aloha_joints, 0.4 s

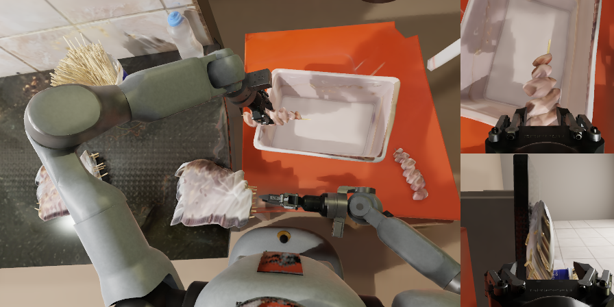R joints -68 45 -19 103 -80 37 26, 240 63 34, 6 100 -4, 0 4 100, 82. L joints 134 63 -73 -90 -76 27 36, 489 35 91, 2 -35 -94, -100 -5 0, 43. Camera 137 -8 973, 25 18 -95, 5 -98 -17
[2.330, 1.105, -1.270, -1.578, -1.320, 0.467, 0.624, 0.42, -1.182, 0.779, -0.329, 1.798, -1.393, 0.642, 0.447, 0.81]

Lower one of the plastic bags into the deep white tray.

[2.234, 0.894, -1.127, -1.647, -1.263, 0.426, 0.640, 0.32, -1.086, 0.917, -0.473, 1.706, -1.394, 0.560, 0.433, 0.81]
